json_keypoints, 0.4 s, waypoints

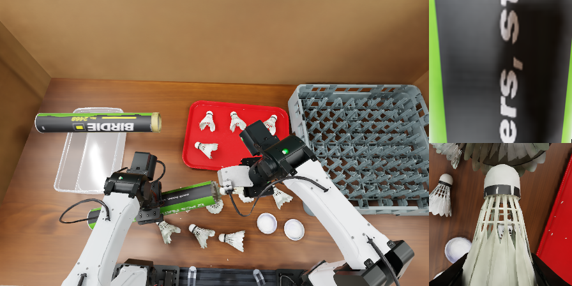R 249 -36 213, -5 25 -97, 98 20 0, 41. L 200 228 123, -1 -5 -100, 98 18 -2, 67. Camera 75 54 891, 41 0 -91, 3 -100 1
{"right": {"points": [255.0, -66.1, 329.1, 219.4, -41.8, 212.9, 279.4, -29.7, 213.2]}, "left": {"points": [200.9, 234.6, 242.5, 242.9, 236.1, 121.9, 157.3, 220.0, 123.4]}}

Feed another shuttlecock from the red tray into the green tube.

{"right": {"points": [249.9, -25.5, 314.0, 214.7, -0.6, 198.4, 270.5, 9.6, 197.6]}, "left": {"points": [200.9, 234.7, 242.4, 222.6, 232.5, 122.2, 177.4, 223.9, 123.0]}}
